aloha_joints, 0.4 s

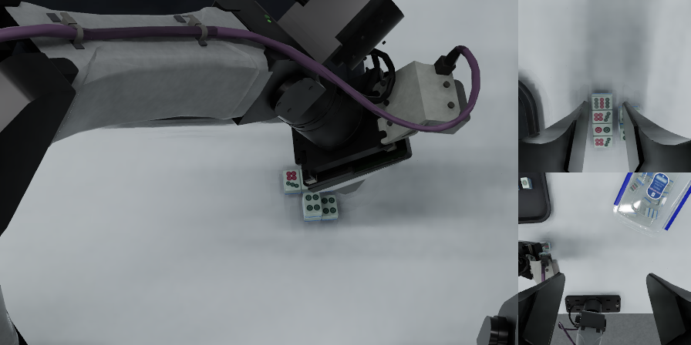R joints -11 85 111 -88 -5 -10, 271 -275 314, 49 0 -87, -1 -100 0, 87. L joints -51 103 63 -21 19 30, 217 -98 39, 3 -56 -83, -100 -7 1, 34. Camera -114 -1 717, 43 -1 -90, 0 -100 1
[-0.884, 1.790, 1.092, -0.373, 0.335, 0.524, 0.40, -0.200, 1.476, 1.941, -1.533, -0.091, -0.166, 1.00]

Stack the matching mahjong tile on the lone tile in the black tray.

[-0.886, 1.790, 1.090, -0.359, 0.321, 0.518, 0.41, -0.200, 1.476, 1.941, -1.533, -0.091, -0.166, 1.00]
